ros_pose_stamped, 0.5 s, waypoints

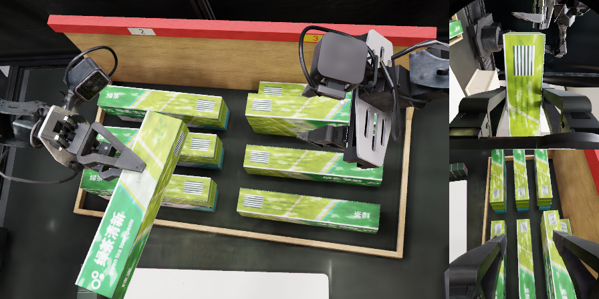R 213 -179 250, 7 78 -62, 99 -10 -1, 52. L 135 20 280, -26 -96 -6, 0 -7 100, 33. Camera -17 -214 850, 29 22 -93, 6 -98 -21
right_pose: {position: {x: 0.2127, y: -0.1791, z: 0.2498}, orientation: {x: -0.669, y: -0.602, z: -0.321, w: 0.295}}
right_gripper: {position: 0.0524}
left_pose: {position: {x: 0.1350, y: 0.0203, z: 0.2803}, orientation: {x: 0.724, y: -0.087, z: -0.096, w: 0.678}}
left_gripper: {position: 0.0332}

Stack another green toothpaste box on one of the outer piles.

right_pose: {position: {x: 0.2139, y: -0.1803, z: 0.2469}, orientation: {x: -0.669, y: -0.605, z: -0.321, w: 0.288}}
right_gripper: {position: 0.0530}
left_pose: {position: {x: 0.1392, y: 0.0207, z: 0.2827}, orientation: {x: 0.864, y: -0.143, z: -0.071, w: 0.478}}
left_gripper: {position: 0.0227}
